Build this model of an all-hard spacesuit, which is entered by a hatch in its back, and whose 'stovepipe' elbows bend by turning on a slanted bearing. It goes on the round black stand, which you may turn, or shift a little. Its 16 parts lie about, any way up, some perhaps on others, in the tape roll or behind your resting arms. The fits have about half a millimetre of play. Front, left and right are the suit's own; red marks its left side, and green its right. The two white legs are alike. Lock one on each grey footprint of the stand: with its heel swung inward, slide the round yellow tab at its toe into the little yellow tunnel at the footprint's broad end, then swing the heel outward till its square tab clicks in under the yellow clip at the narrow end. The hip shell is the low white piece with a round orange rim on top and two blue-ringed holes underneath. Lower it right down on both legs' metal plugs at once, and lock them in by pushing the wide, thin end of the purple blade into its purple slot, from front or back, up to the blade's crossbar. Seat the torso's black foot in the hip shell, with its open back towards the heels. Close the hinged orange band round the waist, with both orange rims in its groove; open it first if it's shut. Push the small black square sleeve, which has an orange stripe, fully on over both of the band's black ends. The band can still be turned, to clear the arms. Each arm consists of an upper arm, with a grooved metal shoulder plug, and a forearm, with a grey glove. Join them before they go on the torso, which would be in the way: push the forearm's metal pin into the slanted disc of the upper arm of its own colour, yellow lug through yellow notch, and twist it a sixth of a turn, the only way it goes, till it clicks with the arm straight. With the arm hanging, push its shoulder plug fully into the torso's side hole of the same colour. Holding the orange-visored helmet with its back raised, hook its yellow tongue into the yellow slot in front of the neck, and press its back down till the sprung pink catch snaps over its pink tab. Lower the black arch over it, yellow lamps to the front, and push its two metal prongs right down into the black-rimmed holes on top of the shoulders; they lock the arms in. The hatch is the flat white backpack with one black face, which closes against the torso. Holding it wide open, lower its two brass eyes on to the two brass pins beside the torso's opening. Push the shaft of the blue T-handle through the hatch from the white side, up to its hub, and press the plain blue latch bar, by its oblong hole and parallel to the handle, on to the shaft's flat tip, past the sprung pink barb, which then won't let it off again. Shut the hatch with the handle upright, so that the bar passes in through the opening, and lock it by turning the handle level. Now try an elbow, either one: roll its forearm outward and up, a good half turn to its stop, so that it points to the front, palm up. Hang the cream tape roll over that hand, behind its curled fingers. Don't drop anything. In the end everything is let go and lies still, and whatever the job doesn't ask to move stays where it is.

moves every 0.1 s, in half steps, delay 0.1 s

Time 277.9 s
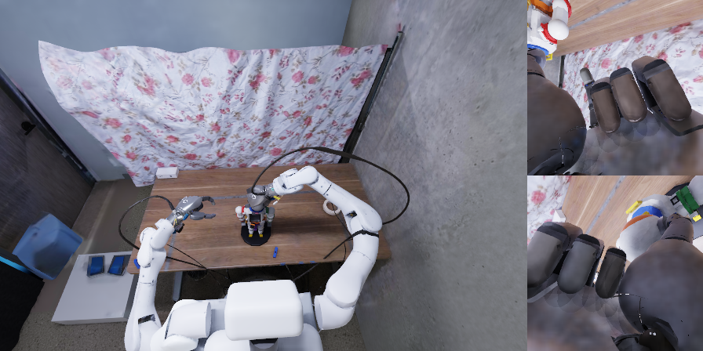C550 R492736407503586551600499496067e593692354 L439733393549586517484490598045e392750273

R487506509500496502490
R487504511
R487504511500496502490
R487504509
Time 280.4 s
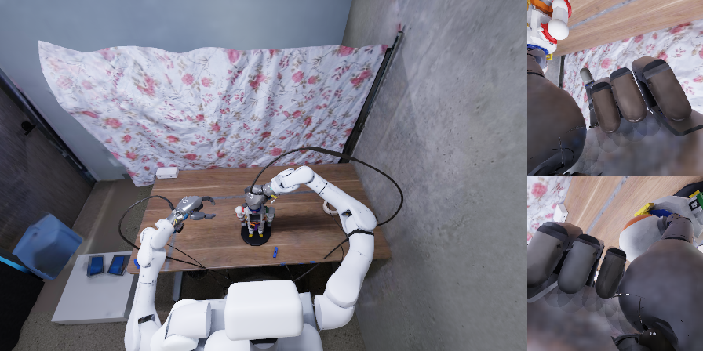C550 R488740411499585552600502500067e590694356 L439733393549586517484490598045e392750273

R505504508502502500490
R505504508
R503504508506502500490
R503504508508500499490
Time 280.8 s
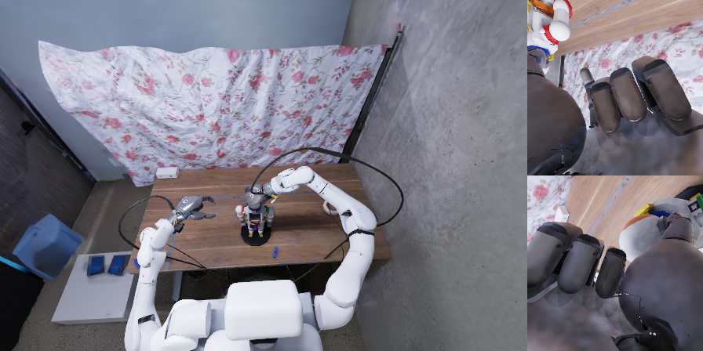C550 R489740413499584555600502499067e590694355 L439733393549586517484490598045e392750273

R504504504e506494496
R500500500
R500500500500500500490
hold
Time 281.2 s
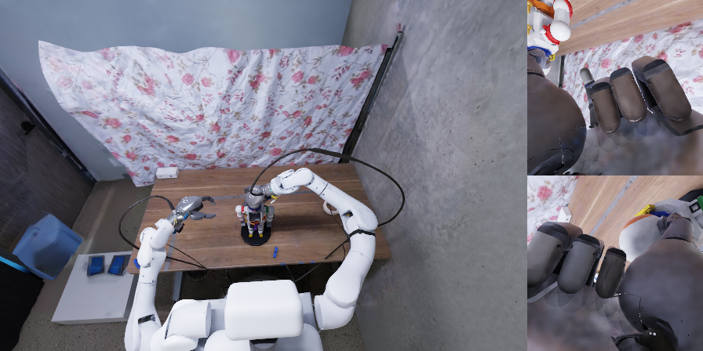C550 R488740413498583555600502500067e591694355 L439733393549586517484490598045e392750273

hold
R504502502
R504502502
R504500498
R502500494
